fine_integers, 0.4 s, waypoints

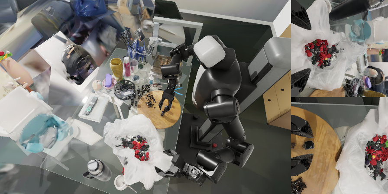R 269 44 103, 15 49 -86, 95 -31 -1, 40. L 263 446 222, 75 -31 -59, -38 -92 0, 92. Camera 302 651 1172, 10 -55 -83, -98 -19 0
26914,4449,10336,-22301,-16208,-6039,3952,26343,44573,22214,26027,-5151,13211,9238

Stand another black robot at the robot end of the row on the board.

38531,1254,9985,-26368,-10885,-7135,3986,26343,44573,22214,26027,-5151,13211,9240
